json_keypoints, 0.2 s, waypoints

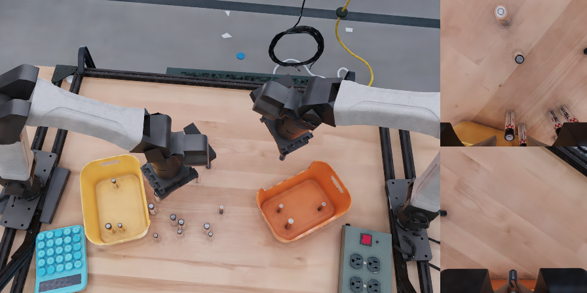R 107 -146 120, 26 15 -95, 55 -83 2, 11. L 7 145 65, 4 -5 -100, -78 -62 0, 39. Camera -307 -7 967, 44 1 -90, 7 -100 2
{"right": {"points": [75.2, -164.2, 234.2, 98.0, -132.8, 119.6, 115.2, -158.9, 120.1]}, "left": {"points": [2.5, 150.9, 184.4, -15.8, 126.6, 64.6, 30.2, 163.1, 64.6]}}

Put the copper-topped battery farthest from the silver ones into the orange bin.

{"right": {"points": [53.3, -189.7, 242.5, 81.9, -161.0, 129.1, 92.5, -178.0, 129.2]}, "left": {"points": [2.4, 153.6, 174.3, -15.6, 130.7, 54.3, 30.0, 166.8, 54.7]}}
